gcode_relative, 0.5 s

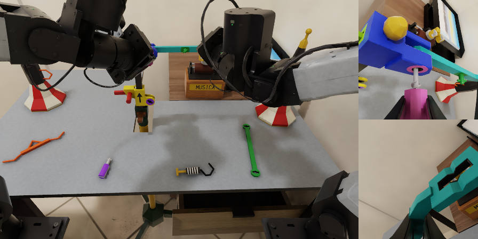R 342 -101 259, 98 14 -11, 2 -68 -73, 12. L 292 49 243, 79 -41 -47, 4 -72 69, 18. Camera -166 -14 465, 75 -2 -66, -1 -100 3

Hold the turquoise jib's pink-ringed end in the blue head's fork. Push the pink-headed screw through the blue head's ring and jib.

T1 G91 G1 X0.4 Y-1.3 Z0.8 A0.0 B-0.2 C-0.5 S0.0
T2 G91 G1 X0.5 Y0.4 Z-0.5 A-0.4 B0.1 C0.0 S0.0
